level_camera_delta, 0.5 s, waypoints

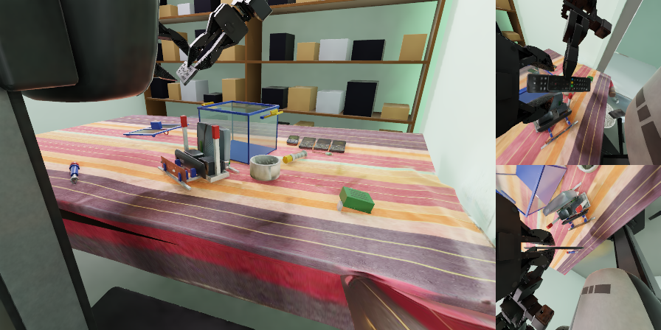R -142 12 705, -71 70 -5, -65 -69 -32, 8. L -174 22 740, 74 64 -19, -67 72 -17, 64. Camera 321, 0 38 93, 100 0 0

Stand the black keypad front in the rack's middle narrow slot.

R500500500500500500492 L457484600503478504501
